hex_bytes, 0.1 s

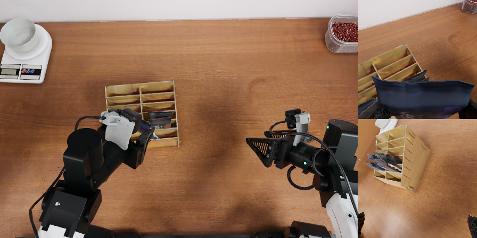R 187 721 236, -73 43 53, 66 63 40, 86. L -98 656 245, 49 43 76, 86 -7 -51, 52. Camera 901, -2 93 37, 100 2 0

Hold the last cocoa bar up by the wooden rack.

81486B7F17637D689B0007E179E8158D57ED7B3849
